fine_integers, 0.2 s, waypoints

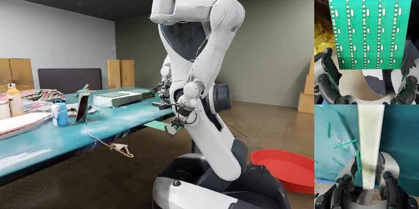R 215 -161 22, 8 15 -98, -11 -98 -16, 36. L -57 225 -15, 42 -6 -90, -13 -99 0, 112. Camera -419 1024 316, 49 -84 -21, -86 -50 0
21519,-16125,2168,-29748,1765,-1048,3568,-5730,22549,-1500,30320,-1917,6773,11184

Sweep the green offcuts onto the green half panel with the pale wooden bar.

21669,-13986,2269,-29600,2029,-921,3473,-4942,22339,-1490,30300,-1889,6805,8812
